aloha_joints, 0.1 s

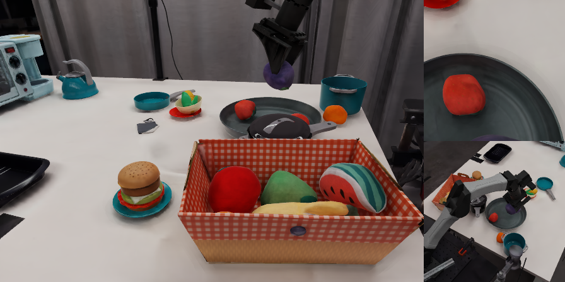R joints -21 137 128 -58 -8 -4, 496 -163 138, 42 0 -91, -24 -97 -11, 63. Camera 379 531 318, 37 -80 -48, -92 -39 -5
[-0.359, 2.399, 2.243, -1.008, -0.147, -0.064, 0.85]

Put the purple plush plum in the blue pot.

[-0.419, 2.304, 2.240, -1.117, -0.182, -0.178, 0.31]
